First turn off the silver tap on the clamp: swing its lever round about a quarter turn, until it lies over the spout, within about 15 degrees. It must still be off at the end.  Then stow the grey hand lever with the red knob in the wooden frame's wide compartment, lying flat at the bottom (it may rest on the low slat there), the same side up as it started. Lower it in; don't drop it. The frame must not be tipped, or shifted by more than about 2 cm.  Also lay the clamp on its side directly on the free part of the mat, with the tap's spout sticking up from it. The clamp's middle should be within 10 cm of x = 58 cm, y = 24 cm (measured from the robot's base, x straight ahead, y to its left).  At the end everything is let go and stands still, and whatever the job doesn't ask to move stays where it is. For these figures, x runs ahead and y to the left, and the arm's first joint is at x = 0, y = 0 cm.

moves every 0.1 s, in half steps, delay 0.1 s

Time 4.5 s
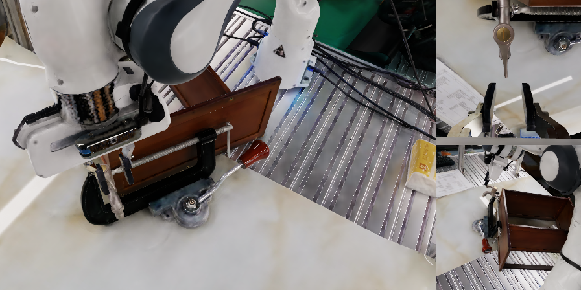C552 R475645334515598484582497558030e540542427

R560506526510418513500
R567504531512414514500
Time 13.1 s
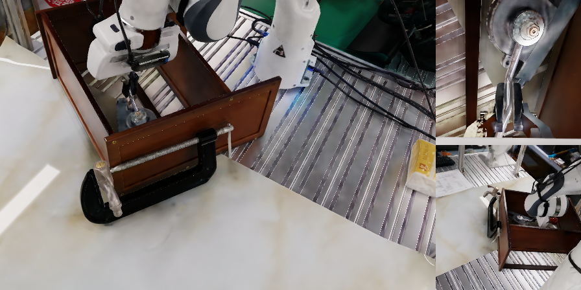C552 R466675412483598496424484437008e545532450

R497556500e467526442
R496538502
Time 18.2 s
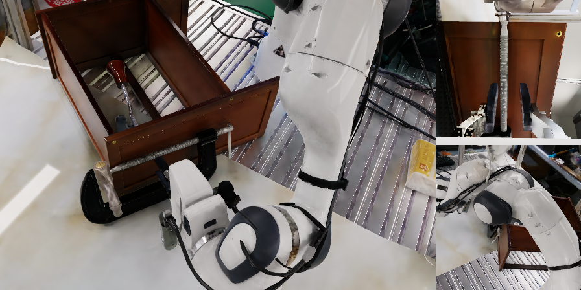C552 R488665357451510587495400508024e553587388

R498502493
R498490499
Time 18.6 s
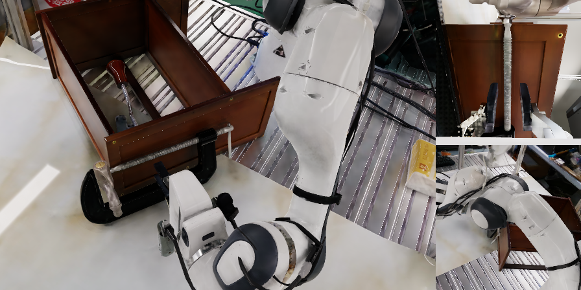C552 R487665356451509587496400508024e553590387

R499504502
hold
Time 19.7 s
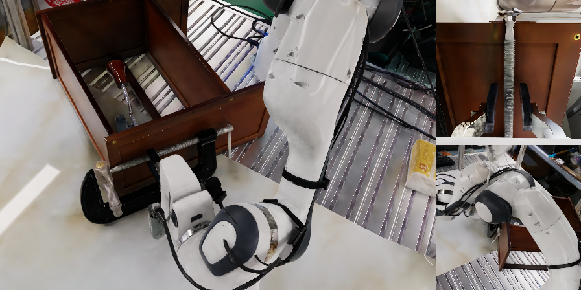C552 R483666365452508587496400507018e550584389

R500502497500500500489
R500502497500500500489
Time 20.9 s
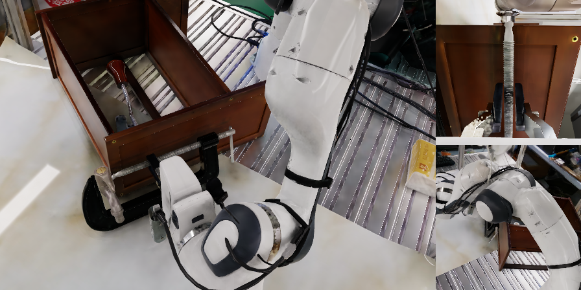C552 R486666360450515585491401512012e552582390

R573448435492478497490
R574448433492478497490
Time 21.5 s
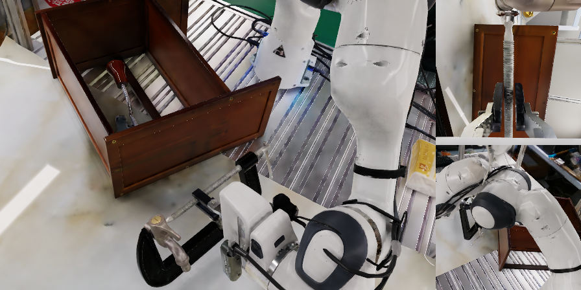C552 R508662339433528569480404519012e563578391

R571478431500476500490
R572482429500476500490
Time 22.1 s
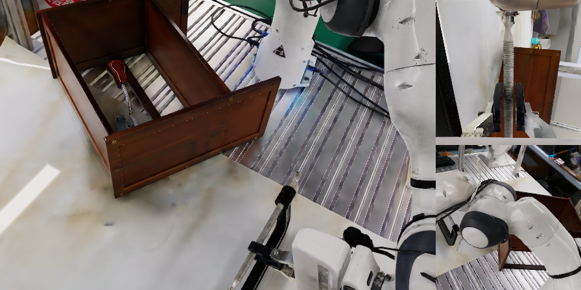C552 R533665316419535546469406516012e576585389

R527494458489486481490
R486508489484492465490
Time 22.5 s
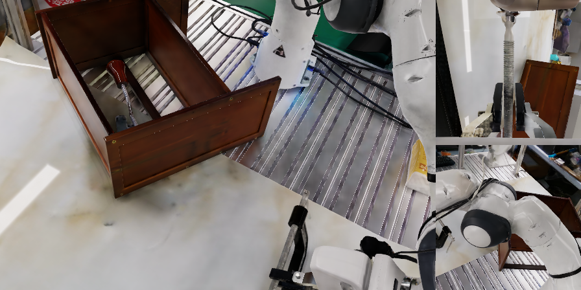C552 R538668307423554534451416521012e573580390

R456524531480500457490
R462526529479500456490e443420552
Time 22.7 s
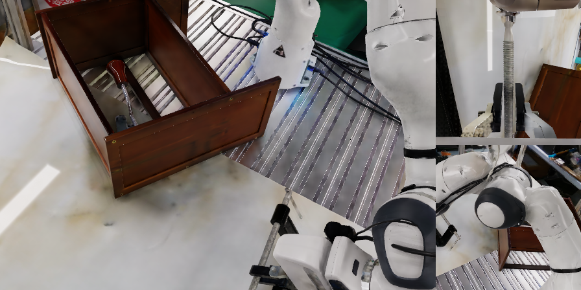C552 R533672309433568530437427527012e565570395

R464528528479502456490e445436548
R463528525479502456490
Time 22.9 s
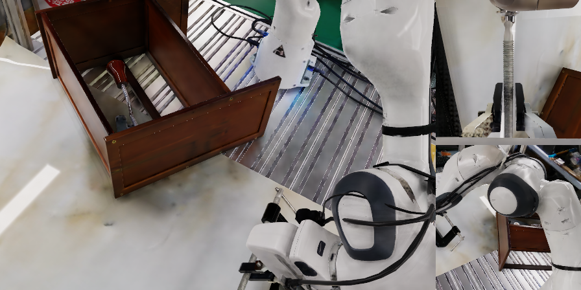C552 R529676312446581524426441533012e558563399

R469530521479500456490
R471532518479500456490
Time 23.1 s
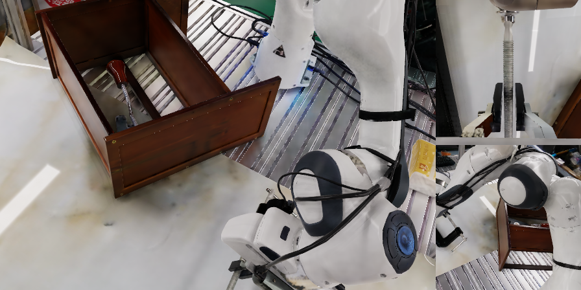C552 R526680313461590517418457537012e552559403

R478532516480500457490
R485532513480500457490
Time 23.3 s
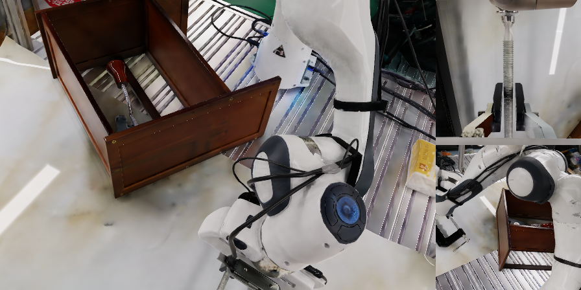C552 R522686315480598508411478541012e543557407

R491524508484500465490
R496518505486500472490
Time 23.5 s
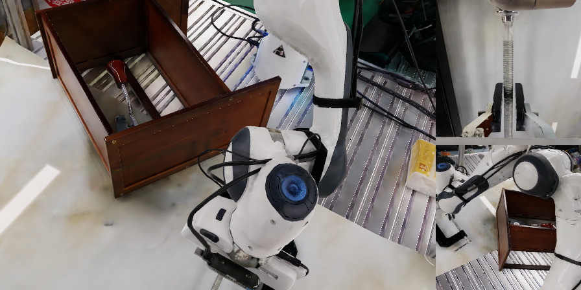C552 R521689316491600503410490542012e539557408

R500512503490500477490
R502512501490500477490
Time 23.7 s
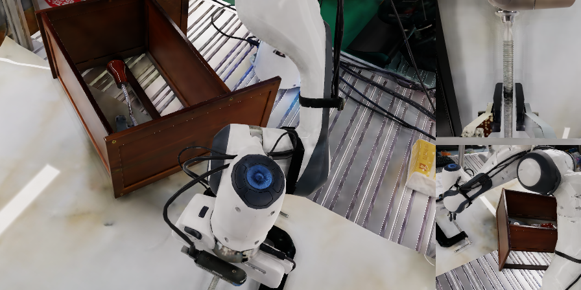C552 R521692316500600499409500542012e534558410

R502508504495500486490
R502504504
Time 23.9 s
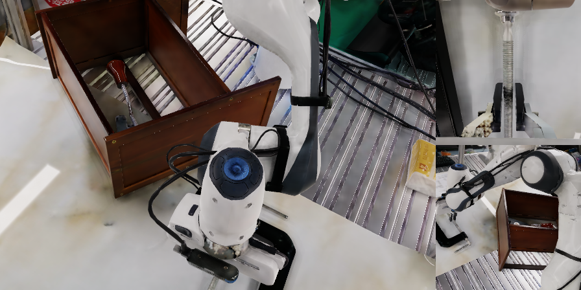C552 R520692316507600496409508541012e531559411

R504502505502500501514
R504502505502500501511
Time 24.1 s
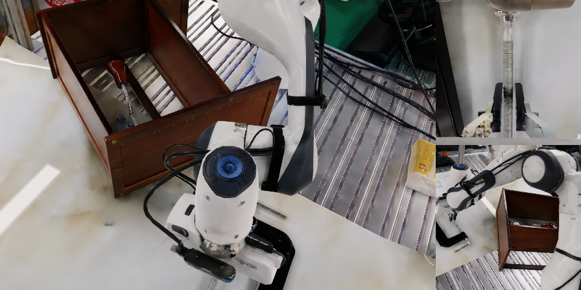C552 R520692316508600495409509541014e530559411

R504502505502500501508
R501502506
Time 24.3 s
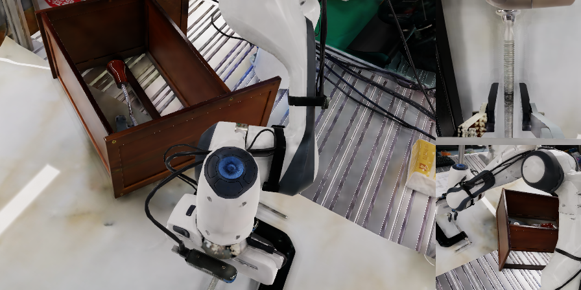C552 R521693316508600495409509541022e530559411

R501502506
R502500504
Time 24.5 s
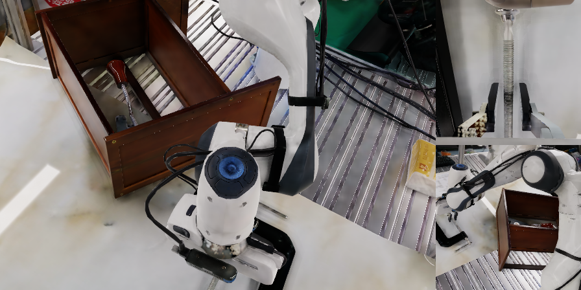C552 R521693316507600496409509541022e530559411

hold
hold
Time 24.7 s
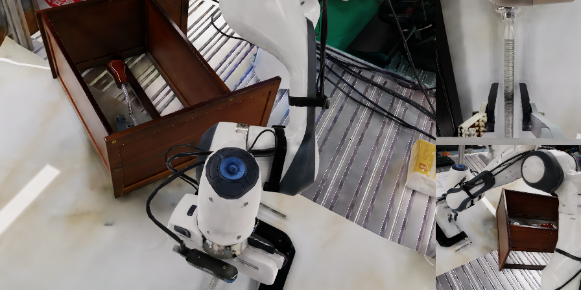C552 R521693316507600496409509541022e530559411

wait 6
R498474503
R496450505
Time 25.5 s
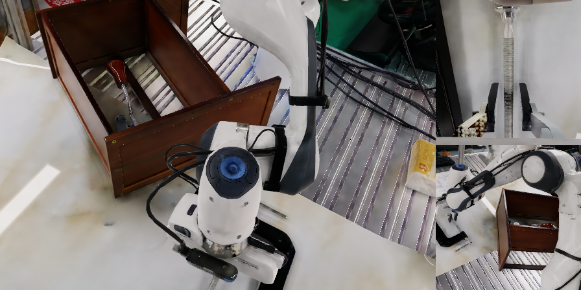C552 R521692316507600496409508541022e530558412

R496426505501500498540
R500426503501500498540
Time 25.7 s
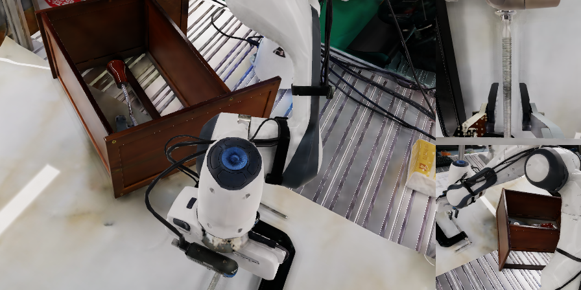C552 R520684317506600496409508542036e532554415

R502416501503500502540
R502404501504500505525
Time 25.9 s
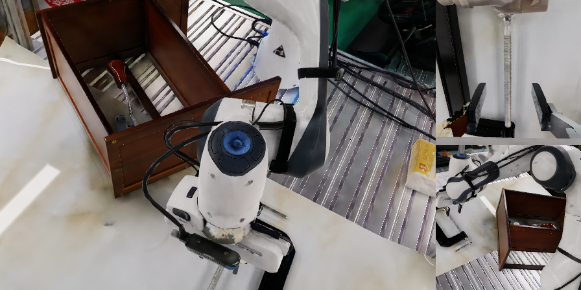C552 R520678317506600496409507542062e533551417

R503392502505500506512
R503396500505500506500
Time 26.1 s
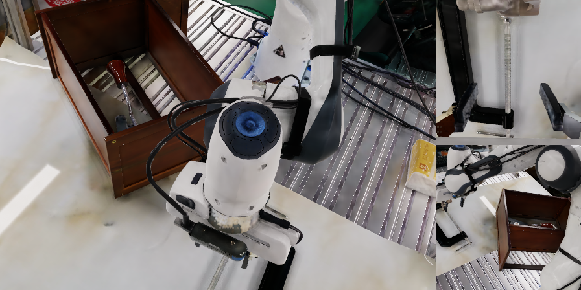C552 R520664317502600498409503542079e538546422

R503422500
R504442498503500502500
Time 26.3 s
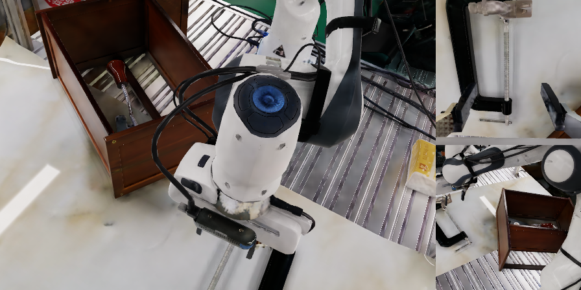C552 R520655317500600500409500542079e540543424

R500476500
R501494498
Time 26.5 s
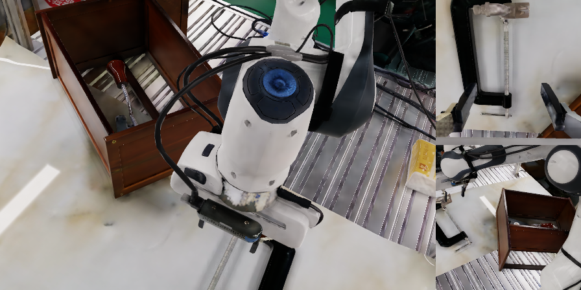C552 R520652317500600500409500542079e541542425

R501504498
R500504497
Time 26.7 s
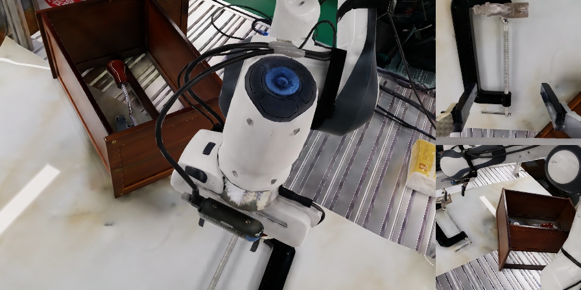C552 R520651317500600501409499542079e542542425

hold
hold
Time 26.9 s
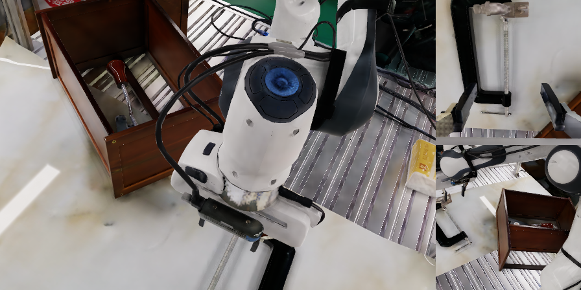C552 R520651317500600501409499542079e542542425

hold
hold
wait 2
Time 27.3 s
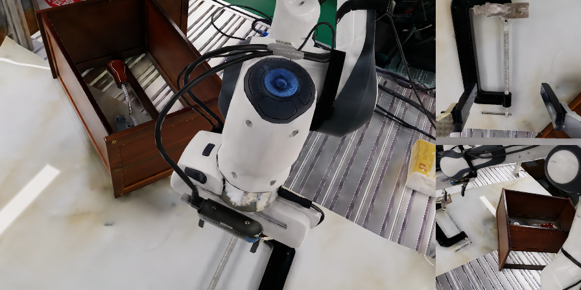C552 R520652317500600501409500542079e541542425

hold
hold
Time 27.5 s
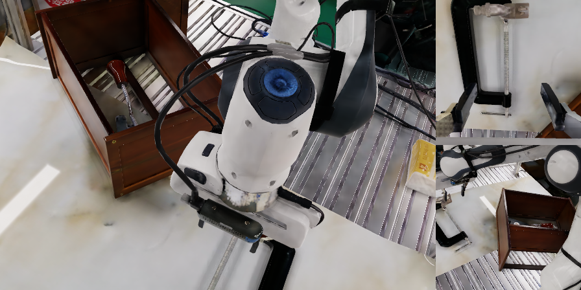C552 R520652317500600501409500542079e541542425

hold
hold
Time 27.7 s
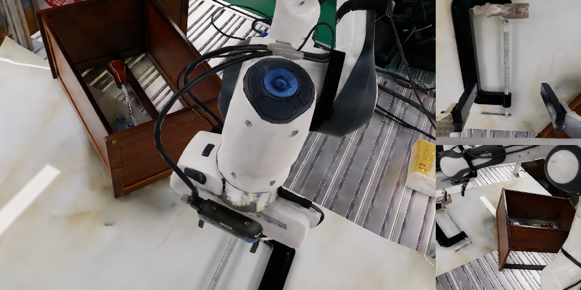C552 R520652317500600501409500542079e541542425

hold
hold
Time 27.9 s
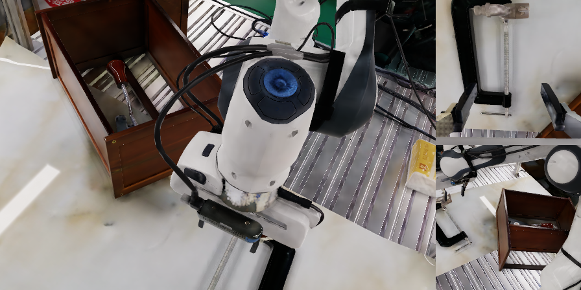C552 R520652317500600501409500542079e541542425

hold
hold
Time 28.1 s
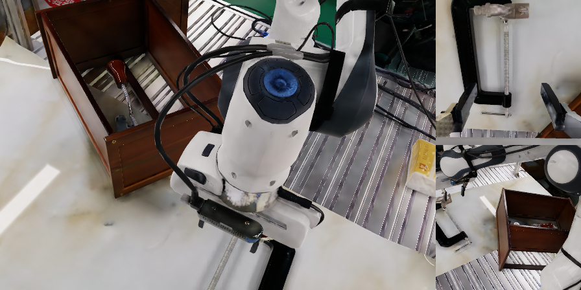C552 R520652317500600501409500542079e541542425

hold
hold
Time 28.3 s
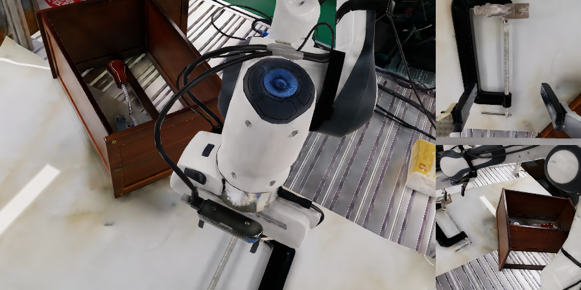C552 R520652317500600501409500542079e541542425

hold
hold
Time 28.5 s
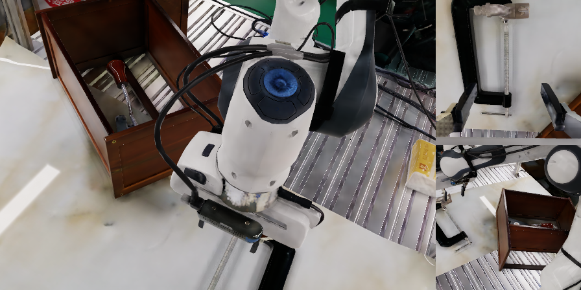C552 R520652317500600501409500542079e541542425

done
